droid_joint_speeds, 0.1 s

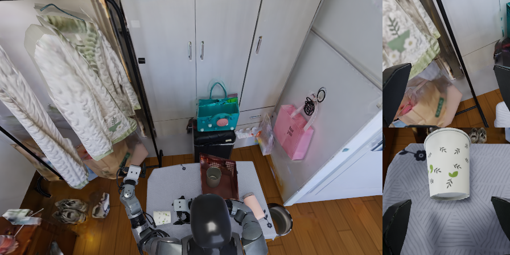R joints -60 -13 54 -12 25 54 30, 187 138 66, -6 77 -63, 100 6 -2, 81. L joints -33 38 30 -2 0 26 -38, 394 316 208, 99 -7 -11, -11 -91 -39, 81. Camera -104 70 1063, 63 -3 -77, -6 -100 -1

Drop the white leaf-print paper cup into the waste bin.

[-0.04, 0.45, 0.19, 0.64, -0.20, -0.30, -0.07, 0.00, 0.00, 0.00, 0.00, 0.00, 0.00, 0.00, 0.00, 0.00]
